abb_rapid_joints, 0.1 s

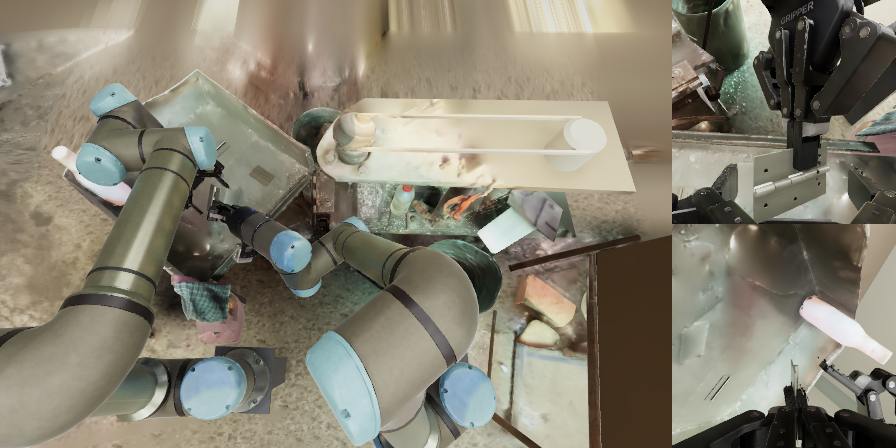R joints 128 -64 119 -209 -75 46, 415 318 681, 52 74 -43, -29 63 72, 3. L joints 94 -84 104 -94 -110 -48, 434 331 674, -24 -35 -90, -82 57 0, 88. Camera 77 0 1461, 35 2 -94, 2 -100 -1
T_ROB_R: MoveAbsJ [128.0,-64.0,119.5,-209.5,-75.2,46.2], vmax, fine, tool0;
T_ROB_R: g_MoveTo 2.5;
T_ROB_L: MoveAbsJ [93.9,-84.3,103.5,-93.5,-109.8,-48.1], vmax, fine, tool0;
T_ROB_L: g_MoveTo 87.6;

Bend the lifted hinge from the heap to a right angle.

T_ROB_R: MoveAbsJ [127.9,-63.8,119.6,-210.3,-75.1,24.1], vmax, fine, tool0;
T_ROB_R: g_MoveTo 0.0;
T_ROB_L: MoveAbsJ [94.1,-83.8,103.1,-93.5,-109.7,-47.7], vmax, fine, tool0;
